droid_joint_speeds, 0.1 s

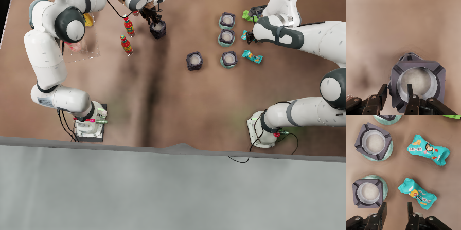R joints 15 -10 1 -144 -1 135 1, 431 -400 183, 0 0 -100, 25 -97 0, 36. L joints -9 34 -25 -101 16 132 -20, 571 188 92, -2 -3 -100, -33 -94 4, 36. Camera -202 12 1210, 18 1 -98, 6 -100 0

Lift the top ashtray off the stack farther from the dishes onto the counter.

[0.00, 0.00, 0.00, 0.00, 0.00, 0.00, 0.00, 0.60, 0.00, 0.03, 0.00, 0.03, 0.01, -0.01, 0.01, 0.60]
